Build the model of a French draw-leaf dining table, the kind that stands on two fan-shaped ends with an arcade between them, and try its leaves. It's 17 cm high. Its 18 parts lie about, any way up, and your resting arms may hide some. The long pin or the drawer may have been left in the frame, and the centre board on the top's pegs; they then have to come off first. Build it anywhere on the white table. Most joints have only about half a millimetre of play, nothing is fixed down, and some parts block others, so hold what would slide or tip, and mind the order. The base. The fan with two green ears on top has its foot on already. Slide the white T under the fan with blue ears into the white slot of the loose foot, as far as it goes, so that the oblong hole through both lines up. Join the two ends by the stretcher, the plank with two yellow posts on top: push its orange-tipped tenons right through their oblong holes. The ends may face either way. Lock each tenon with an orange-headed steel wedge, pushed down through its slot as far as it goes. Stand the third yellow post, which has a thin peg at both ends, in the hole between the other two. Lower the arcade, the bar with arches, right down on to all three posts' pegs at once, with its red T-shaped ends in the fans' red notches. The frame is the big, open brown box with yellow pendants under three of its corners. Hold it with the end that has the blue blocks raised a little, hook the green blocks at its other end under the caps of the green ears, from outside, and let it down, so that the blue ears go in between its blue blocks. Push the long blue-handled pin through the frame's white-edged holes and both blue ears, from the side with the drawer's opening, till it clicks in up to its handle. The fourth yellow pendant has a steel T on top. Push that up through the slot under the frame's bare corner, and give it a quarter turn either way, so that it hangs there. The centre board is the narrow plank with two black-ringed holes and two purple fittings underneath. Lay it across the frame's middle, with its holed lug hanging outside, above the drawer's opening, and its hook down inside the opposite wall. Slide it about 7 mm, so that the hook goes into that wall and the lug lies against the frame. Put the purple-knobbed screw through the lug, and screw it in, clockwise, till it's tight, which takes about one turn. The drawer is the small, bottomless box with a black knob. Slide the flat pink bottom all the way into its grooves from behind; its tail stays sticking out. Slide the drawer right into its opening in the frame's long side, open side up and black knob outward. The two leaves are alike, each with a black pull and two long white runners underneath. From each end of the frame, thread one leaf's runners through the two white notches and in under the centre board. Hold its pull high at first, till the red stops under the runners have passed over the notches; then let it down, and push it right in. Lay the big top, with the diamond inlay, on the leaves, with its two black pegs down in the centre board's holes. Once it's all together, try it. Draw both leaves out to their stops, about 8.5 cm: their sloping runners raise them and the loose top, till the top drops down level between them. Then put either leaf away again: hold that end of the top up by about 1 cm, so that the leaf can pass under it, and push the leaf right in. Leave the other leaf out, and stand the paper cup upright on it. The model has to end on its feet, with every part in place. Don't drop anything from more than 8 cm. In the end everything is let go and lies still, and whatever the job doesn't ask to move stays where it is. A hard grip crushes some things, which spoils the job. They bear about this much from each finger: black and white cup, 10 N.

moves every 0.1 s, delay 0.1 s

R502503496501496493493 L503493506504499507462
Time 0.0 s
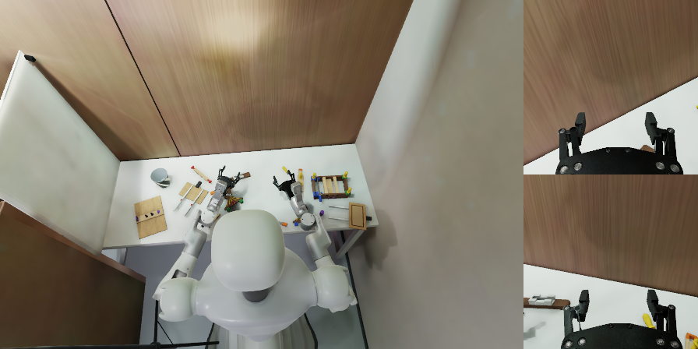C559 R516792421460494591592498540070e570800285 L456787426536492593591524467070e403796290

R504505492503493485493 L506487512508497515462
R507506491504492482500 L508482514509497517473
R505507490504492482500 L508481512510498516491
R505507490503492482500 L508481511511498516500
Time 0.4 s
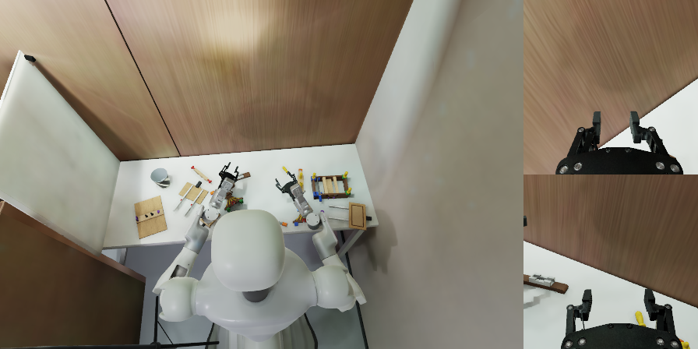C559 R518793418451498587585478547064e578797286 L459782430535490593585545473034e403794295

R505507490503491482500 L509482511511498516500
R506507490503491482500 L510482509511499516500
R505507491504491482500 L511482508511499516500
R505505491504491482500 L511483507512499516500
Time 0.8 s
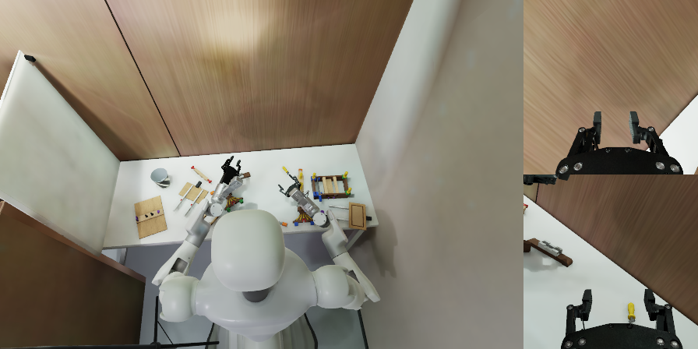C559 R520796414441507580570455556064e588791286 L463774434536484592572568484033e402791302

R506506491503492482500 L512484507512500515500
R506505491504492483500 L513486505512501515500
R505505491504491483500 L513486504513501515500
R505506491503491482500 L514489503513501515500
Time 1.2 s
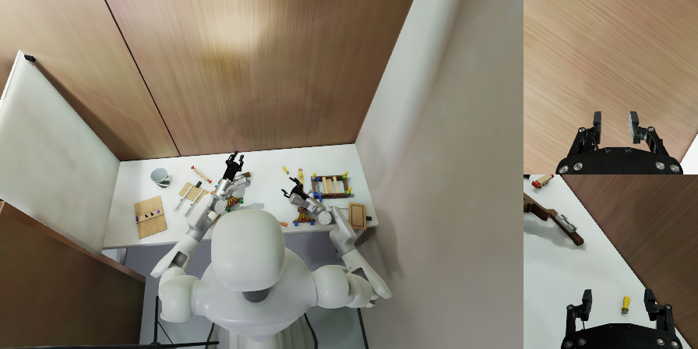C559 R523799410435519573549436559064e597784288 L468768436540477589554584497033e401787308

R505505491504491482500 L515491502512502515500
R505505491504491482500 L516492500512503515500
R506506491504492482500 L515492499513503515500
R506505491504492483500 L515494499513503515500
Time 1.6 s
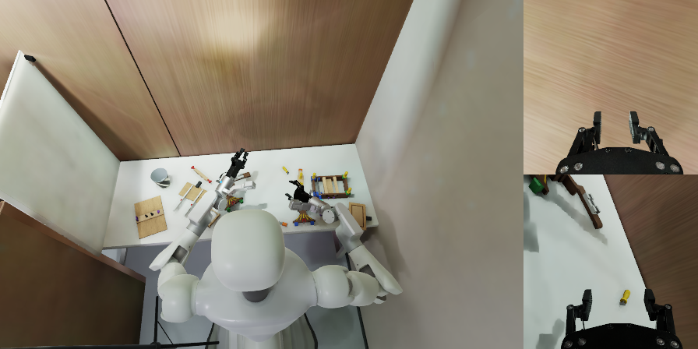C559 R525802407433532567523423560064e603777290 L474764437549472583533593512033e400784313

R506506490503491483500 L516496498513503514500
R506506491503491482500 L516497497513504514500
R506505491504492482500 L516498496512505515500
R505505491504491482500 L515499496512505515500
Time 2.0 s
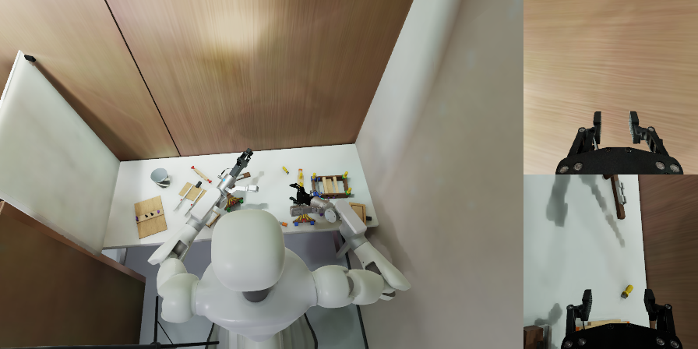C559 R528804403434544561498418557064e607771292 L480763436558469576516595526033e400780317

R506506490503491483500 L514501496512505514500
R504502495502495490500 L508501498507503508500
R503502495502496491500 L507502498506502507500
R503504494503495489500 L509504495507503510500
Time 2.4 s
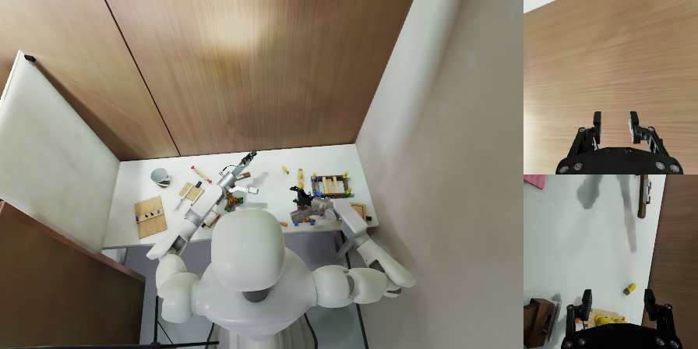C559 R530806400438554557475418551064e610766293 L486762434568471567501592539033e399776321

R503503495502494489500 L508504496506504509500
R502502497501496494500 L503501498504502505500
R502501498502497495500 L503502499504502505500
R503503496502497493500 L504504497505503507500
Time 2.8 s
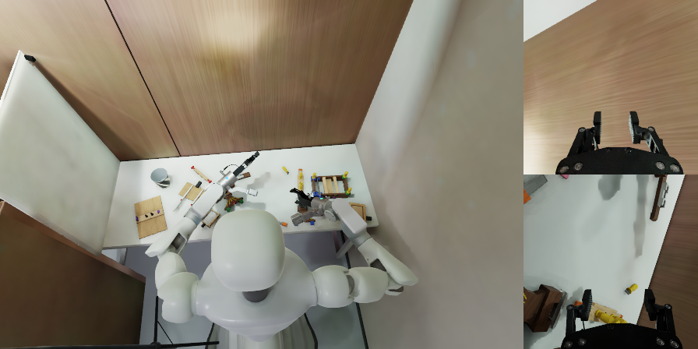C559 R532808398442560555460420546064e611764294 L489764433574474562492588547033e399774323

R503503495501496491500 L504504498505503507500
R503502495501496491500 L504504498505503507500
R501501497501497494500 L503503498503502505500
hold
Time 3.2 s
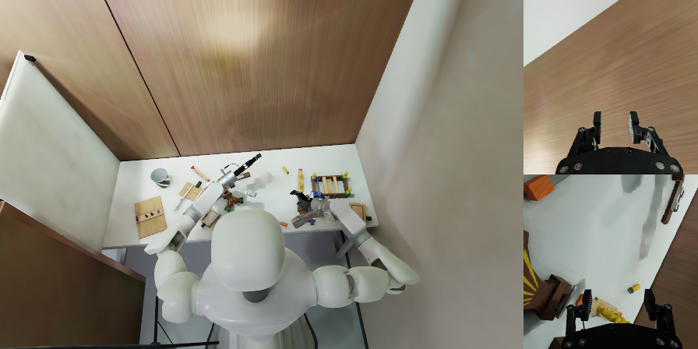C559 R533809396447565554450424542064e612762294 L491765432579477557486583553033e398772324

hold
hold
hold
R503502496502496493500 L504505497505503507500
R506505493503493485500 L507511494509506513500
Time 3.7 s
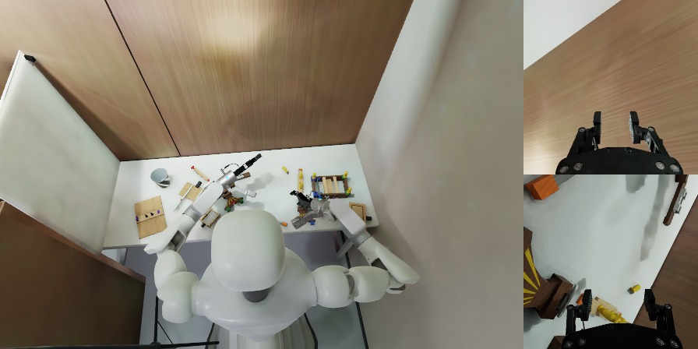C559 R533809396448567553446426540064e612762295 L492766431580479555484582555033e398771325

R507505491504492483500 L505513495510507515500
R505504491504491483500 L503514496510507515500
R506506491503491483500 L500516496509506516500
R506505492504492483500 L498518496509506516500
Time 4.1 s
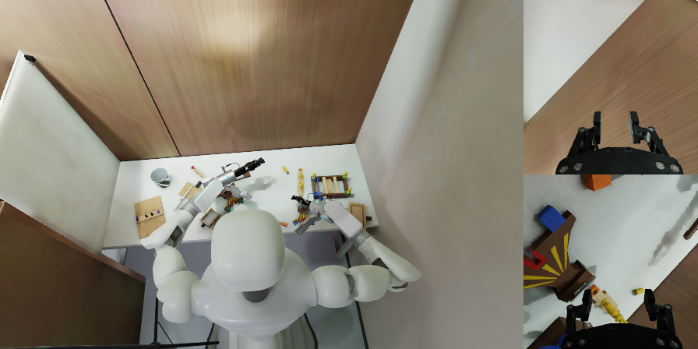C559 R536812392459575552425440528064e613760296 L494772428589491545473569568033e398766328

R507505492504492483500 L495519497508507516500
R505505491503491483500 L493520498507507516500
R506505491503492483500 L489520499508507517500
R504505491504492483500 L487522500507507517500
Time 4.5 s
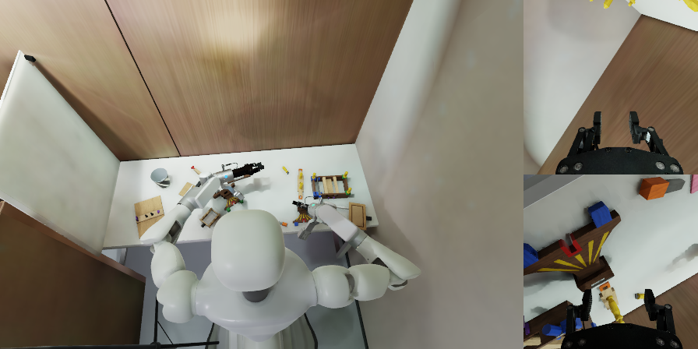C559 R540814389473581552410460515064e612759297 L493781426593509535466553578033e397760331

R504505491504492484500 L484523501506506517500
R503505492503492485500 L483524501506506517500
R504504493502493487500 L479524502506506517500
R502503494502494488500 L475525503505506517500
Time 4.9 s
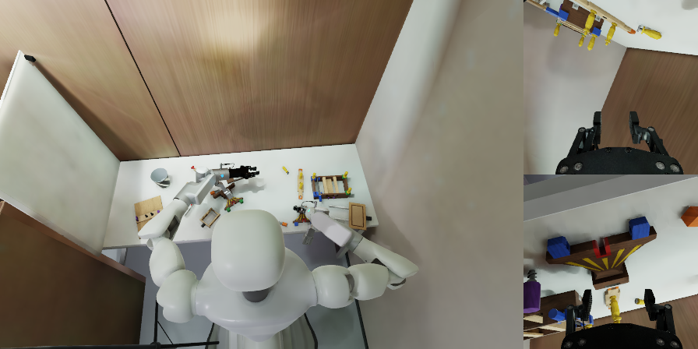C559 R542816386486582555402482502064e612760298 L486791426591531527462537585033e397753334

R501502496502496493500 L485514502503504510500
R500502496501496494500 L484513503502503510500
R504504495502495491500 L478520503503504514500
R501503496502496493500 L480515504503503511500
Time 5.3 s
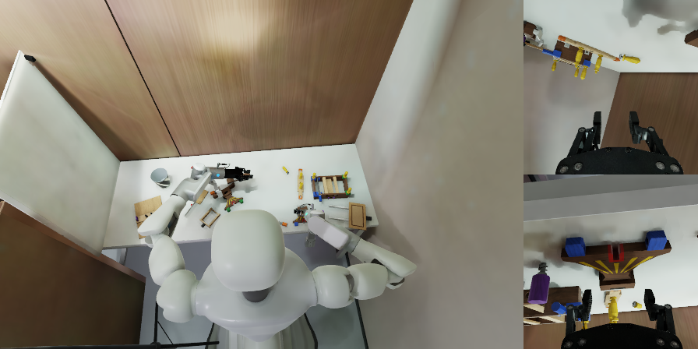C559 R544817384492582556400493496064e611761299 L479798426587544523462527588033e397750336

R500502497500499497500 L480514503502503510500
R499501498 L475517504502504513500
L477515505502503512500
L477513505502502512500
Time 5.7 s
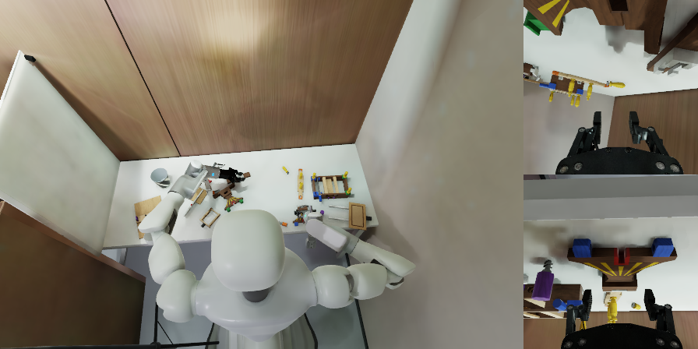C559 R544818383496581558400500493064e611762299 L467806427577561520462517591033e398746337

Re502495503 L472515504502503513500
Re502494503 L472513505502503512500
L474511505502502511500
L477508504501501509500
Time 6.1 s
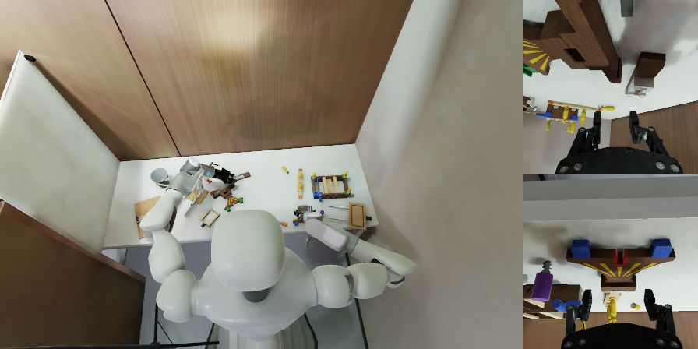C559 R544818383496582558400500493064e611761300 L455812428565573519463508593033e400743339

L480505504501501508500
L485504503501501506500
L489503502500501505500
L490504501500501504500
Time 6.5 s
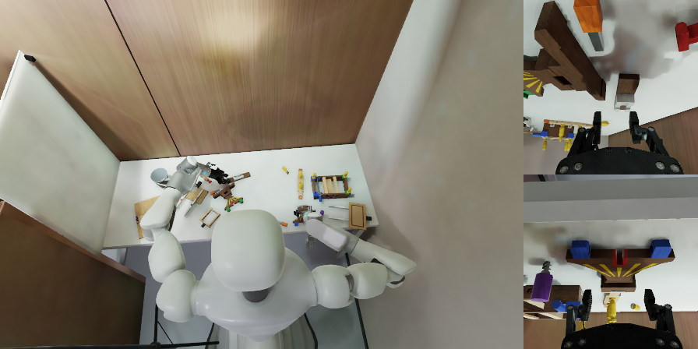C559 R544818383496582558400500493064e611760300 L447815429557580519464504593033e400741339

L495501501
L497503501500500502500
L497505502
L498506502500501502500
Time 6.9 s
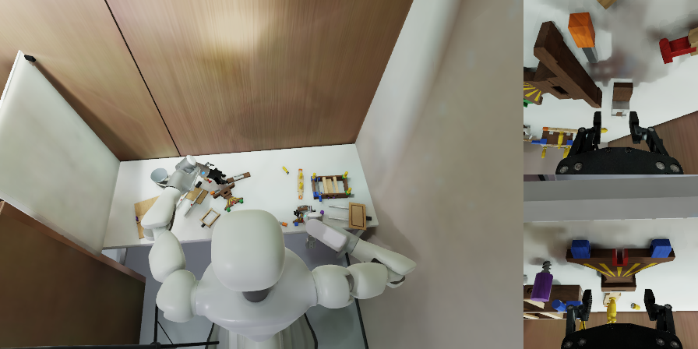C559 R544818383496582558400500493064e611760300 L444816430554582519464502593033e401741340

L498507501500501503500
L498508501
Re502495502 L499505500
Re502495502 L500504499
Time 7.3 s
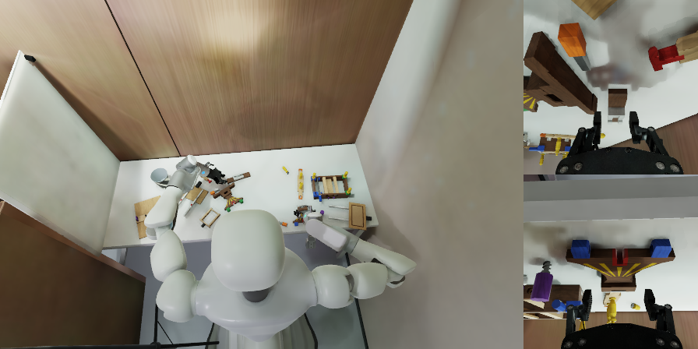C559 R544818383496582558400500493064e611760300 L443818431552583519464501593033e403741341

L501502499e502496501
L501502499e501496501
hold
hold
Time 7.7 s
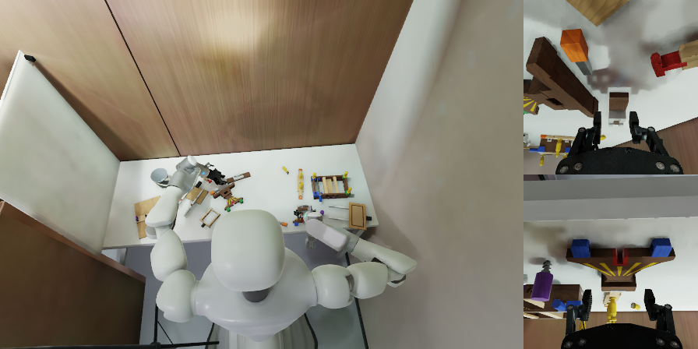C559 R544818383496582558400500493064e612759300 L443819430552584518464502593033e403741341

hold
hold
hold
hold
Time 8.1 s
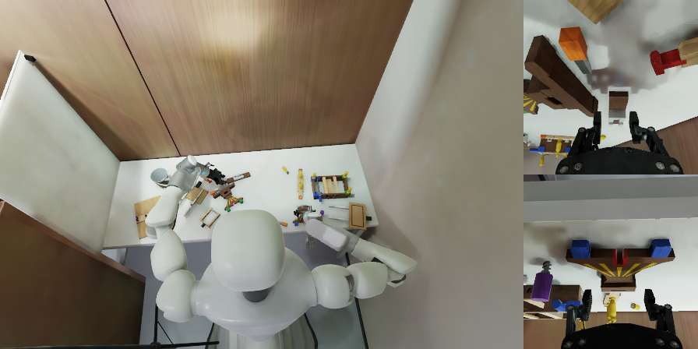C559 R544818383496582558400500493064e612759301 L443819430552584519464501593033e404741341

hold
hold
R499509507 L506508505501501501500
R498517514 L511517510502501502500
R498517514 L513521506
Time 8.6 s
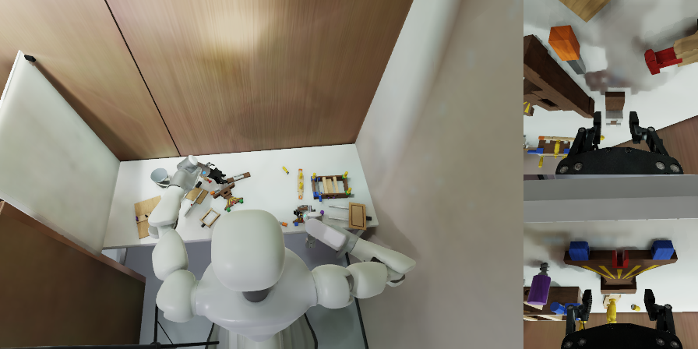C559 R544820385496582558400500493064e611760301 L444820432551584520465500594033e407742342

R499514511 L509518503
R500509506 L504511501
R500505503 L502507499
R500502502500501500460 L500503499499500500467
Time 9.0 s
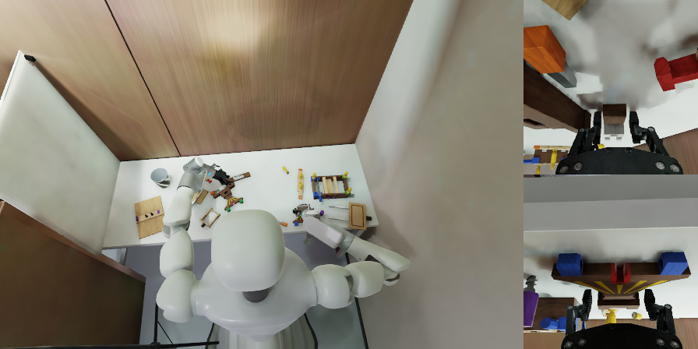C559 R543825389496582558400500493064e609764303 L448826434551584520465499594033e416747344

R500501501500501500460 L500502499499500500467e507503501
R500500501500500499460 L500502500500500500475
R500500500500500499460 L499502499500500500475
R500500500500500500460 L499502499500500500475
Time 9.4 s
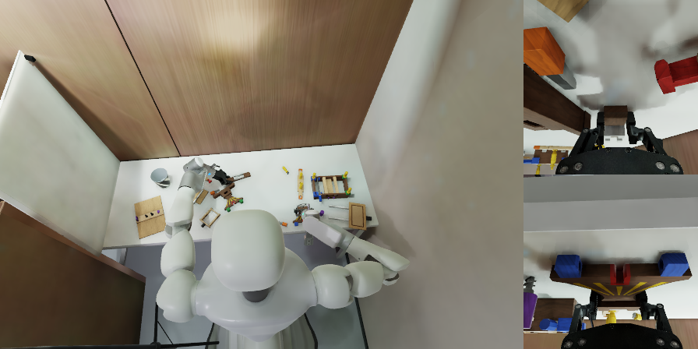C559 R543825389496582558400500494048e608765303 L448826434551584519465499594026e418748344

R500500500500500500460
R500497500
R500494500
R500488501
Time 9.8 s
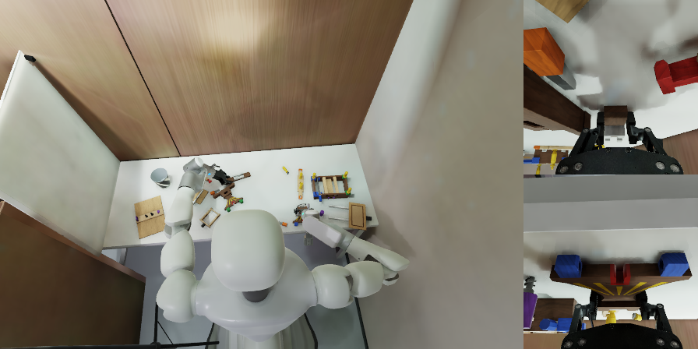C559 R543825389496582557400500494048e608764303 L448826434551584520465499594026e417748344

R501485501
R501485501
R500488501
R500490501
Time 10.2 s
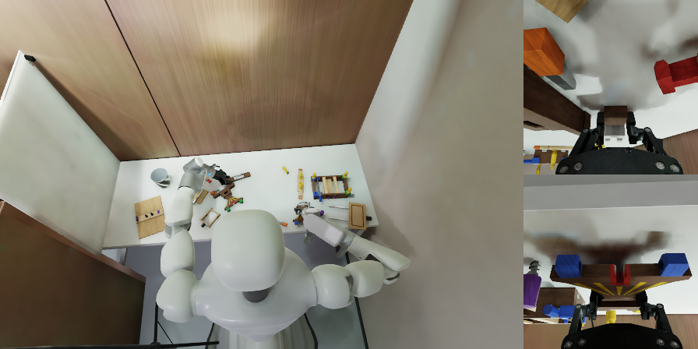C559 R543820389496582557400500494048e609763304 L448826434551584520465499594026e417748344

R501491501
R501491501
R501491501e503492504
R500492501e503491504
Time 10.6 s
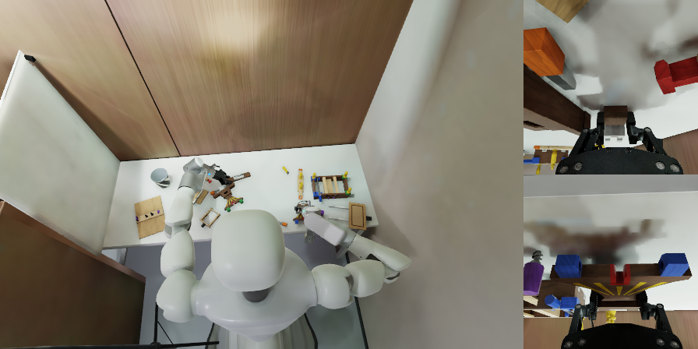C559 R543817389496582557400500494048e609762304 L448826434551584520465499594026e417748344

R501495501
R500498500
hold
hold
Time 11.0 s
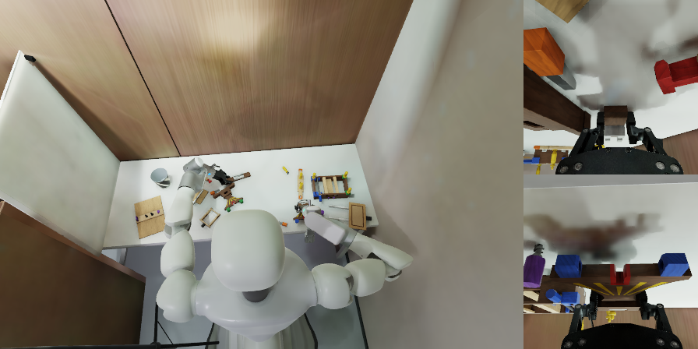C559 R543816389496582558400500494048e610760305 L448826434551584520465499594026e417748344

R495496504497500508490
R489493507493499515490
R491490511493500517490
R491490511493500517490
R491491511493501517490
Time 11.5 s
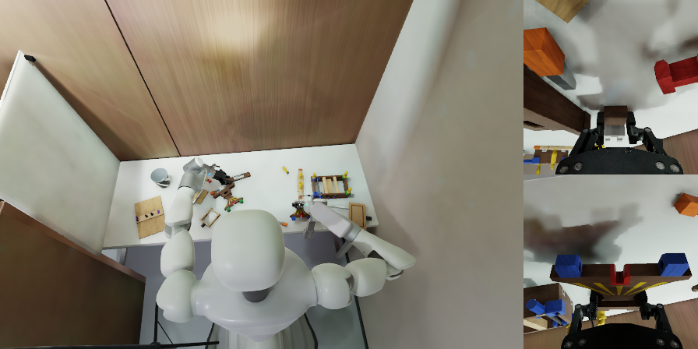C559 R538813390478585548403479493048e611758305 L448826434551584520465499594026e417748344

R490491511493501518490
R489492510493501518490
R489491511493502518490
R488492511493502518490
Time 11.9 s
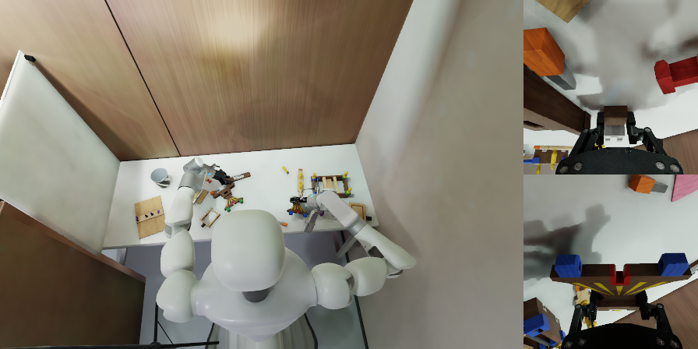C559 R533810394457582538411454499048e610758306 L448826434551584520465499594026e417748344

R488492511494502518490
R487493510494502518490
R487493510493502518490
R487495510492503518490
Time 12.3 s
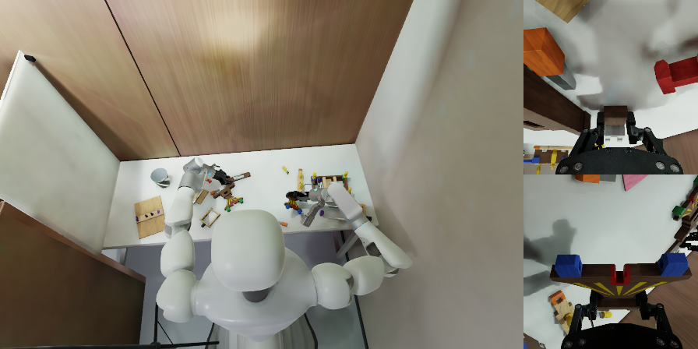C559 R527807397437572531426433507048e608761308 L448826434551584520465499594026e417748344

R487494511493504518490
R487494510493504518490
R487496509492504518490
R486497510492505518490
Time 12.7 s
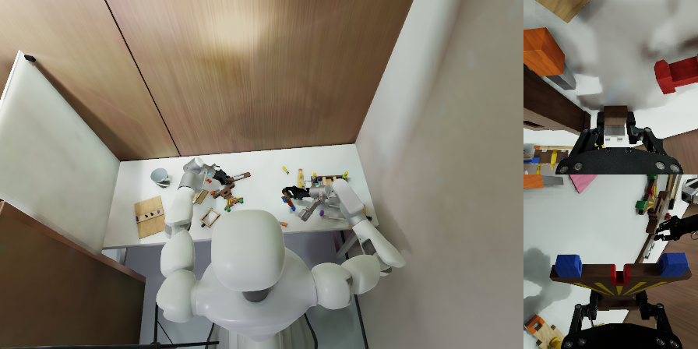C559 R522805401422557527447418519048e604765311 L448826434551584520465499594026e417748344

R486497510493506518490
R486497510492506517490
R486498510492506517490
R485498510492507517490
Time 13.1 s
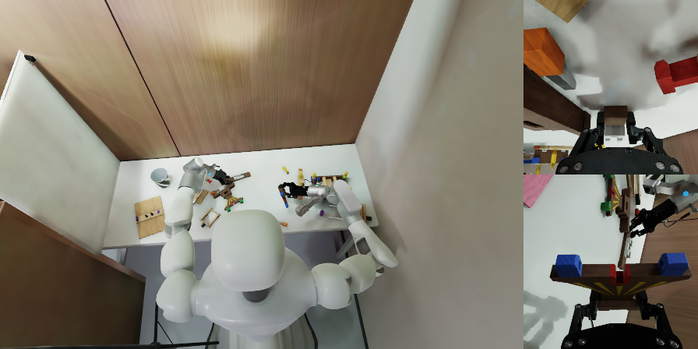C559 R516803405412539528471410533048e600770313 L448826434551584520465499594026e417748344

R485499510491508516490
R485497511491508516490
R485497511492509516490
R484497511491510515490
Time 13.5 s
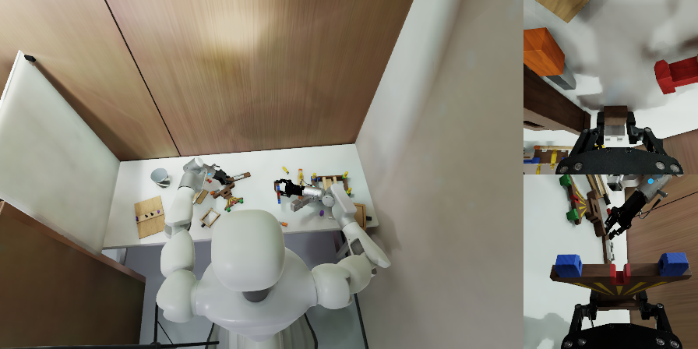C559 R510802410409522535497412547048e596776313 L448826434551584520465499594026e417748344

R484498510491510514490
R483496510491510514490
R483496510491510514490
R482495511491511513490
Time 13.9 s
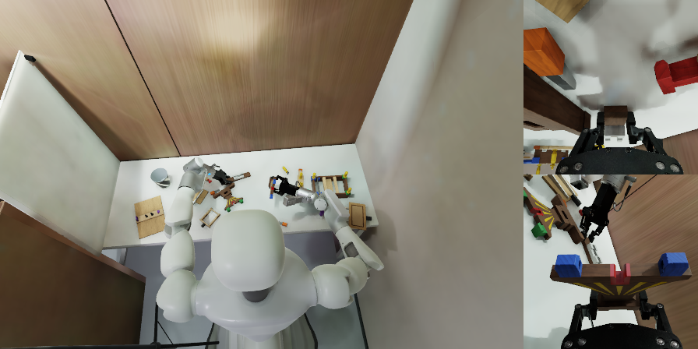C559 R503801415412510547522421558048e591781311 L448826434551584520465499594026e417748344

R482496511490512512490
R481495511490513511490
R481495511490513510490
R480494511490513509490
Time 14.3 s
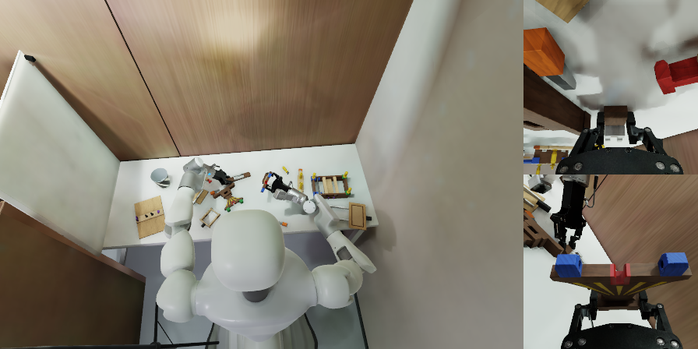C559 R497800421422506562545436562048e585787310 L448826434551584520465499594026e417748344

R481494512490514508490
R480494512490515507490
R479494512490515506490
R478494512490515505490
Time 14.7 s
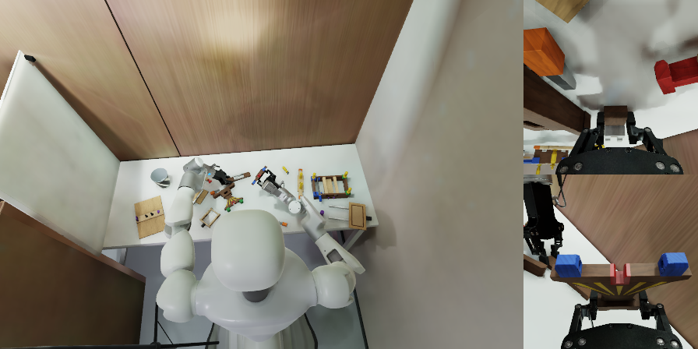C559 R489799426437511577564451559048e575792309 L448826434551584520465499594026e417748344

R478494514490515503490
R476494514491515501490
R476496515491515500490
R476499515490514498490
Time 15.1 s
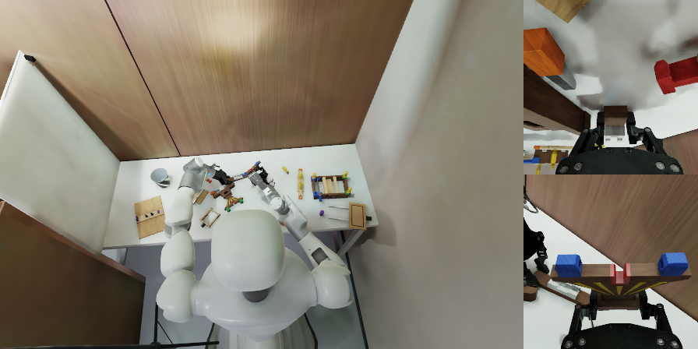C559 R483798431454522586576460551048e562795312 L448826434551584520465499594026e417748344

R477499516490515496490
R477499515492514495490
R478500512493511496490e462483523
R484501510494508497490e474482521
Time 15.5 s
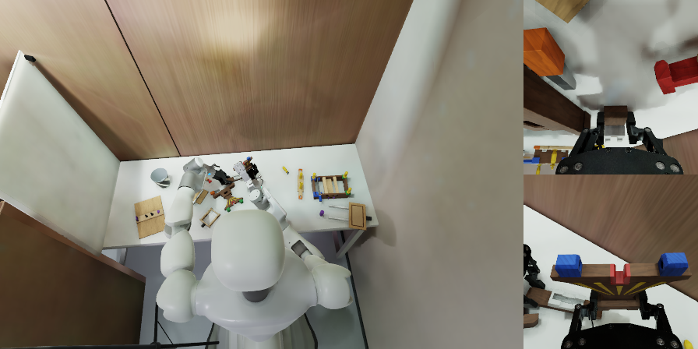C559 R473800437478539590584461537048e539792320 L448826434551584520465499594026e417748344

R489502509496506497490
R491505506497504497490
R494506504498503498490
R498501503e500493509
